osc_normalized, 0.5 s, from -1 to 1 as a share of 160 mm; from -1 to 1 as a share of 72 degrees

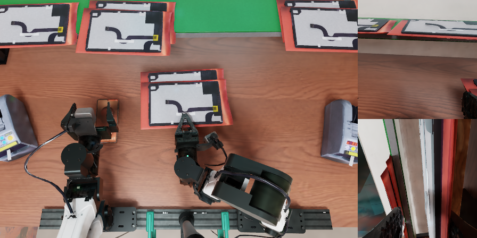R 291 10 131, 99 8 -7, -7 2 -100, 36. L 302 274 206, 99 5 -8, 5 -100 0, 92. Camera 24 29 910, 33 0 -94, 1 -100 0

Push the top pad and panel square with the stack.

[-0.297, -0.049, -0.020, -0.410, -0.041, 0.033, -0.67, 0.000, 0.000, 0.000, 0.000, 0.000, 0.000, -0.93]
